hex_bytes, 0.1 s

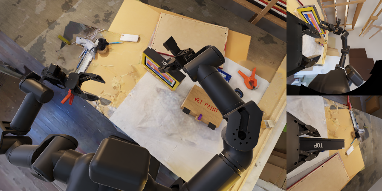R 126 780 416, -37 86 34, 68 0 73, 56. L -183 666 226, 96 3 -28, -28 3 -96, 75. Camera 957, 1 96 29, 100 -1 0

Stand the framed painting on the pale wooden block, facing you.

7F87FF80E8037F07FFDBF8008008008008008004C7
